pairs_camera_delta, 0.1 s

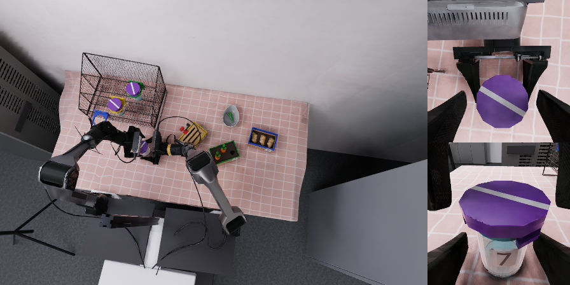R -335 37 1229, -95 4 31, 6 -96 29, 76. L -337 17 1173, 42 29 86, -6 95 -30, 84. Camera 1212, 1 -29 -96

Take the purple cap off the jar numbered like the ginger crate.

R: position x=+1 y=-1 z=+3 rotation rx=+0.0 ry=+0.8 rz=+0.2 grip=+1 | L: position x=+0 y=+0 z=+2 rotation rx=+0.5 ry=-0.1 rz=+0.2 grip=+1
